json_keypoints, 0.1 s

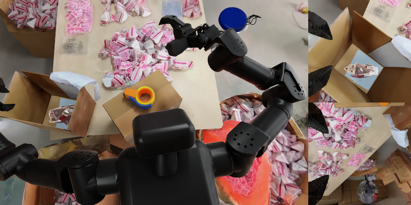R 546 -81 589, 56 55 -61, 64 19 75, 95. L 428 671 405, 26 -12 -96, -93 -31 -21, 65. Camera 3 27 1342, 30 -4 -95, -15 -99 0
{"right": {"points": [478.2, -147.7, 662.4, 509.2, -92.0, 545.7, 582.0, -70.5, 631.5]}, "left": {"points": [397.8, 685.8, 520.4, 389.2, 657.6, 396.6, 467.8, 684.0, 414.2]}}

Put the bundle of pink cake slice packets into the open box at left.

{"right": {"points": [478.1, -147.7, 662.3, 509.4, -91.9, 545.8, 581.9, -70.5, 631.5]}, "left": {"points": [397.8, 683.4, 518.3, 387.9, 656.1, 394.5, 466.6, 681.9, 411.3]}}
